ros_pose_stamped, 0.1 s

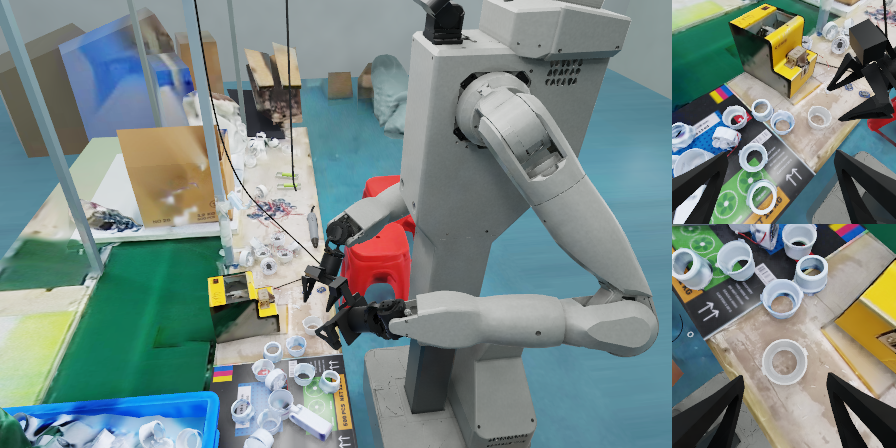R 387 51 84, 39 50 -77, 79 -61 1, 70. L 368 228 192, 58 -59 -56, -71 -70 0, 90. Base. Camera 459 1026 1024, -11 -82 -56, -99 13 0
right_pose: {position: {x: 0.3872, y: 0.0515, z: 0.0838}, orientation: {x: -0.844, y: -0.417, z: -0.303, w: 0.146}}
right_gripper: {position: 0.0703}
left_pose: {position: {x: 0.3680, y: 0.2280, z: 0.1919}, orientation: {x: 0.816, y: -0.340, z: 0.431, w: 0.179}}
left_gripper: {position: 0.0896}
base: {forward: 0.0000, left: 0.0000, turn_left: 0.000}

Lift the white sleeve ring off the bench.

right_pose: {position: {x: 0.3898, y: 0.0596, z: 0.0611}, orientation: {x: -0.842, y: -0.425, z: -0.298, w: 0.150}}
right_gripper: {position: 0.0700}
left_pose: {position: {x: 0.3695, y: 0.2255, z: 0.1961}, orientation: {x: 0.808, y: -0.346, z: 0.442, w: 0.180}}
left_gripper: {position: 0.0831}
base: {forward: 0.0000, left: -0.0001, turn_left: 0.000}
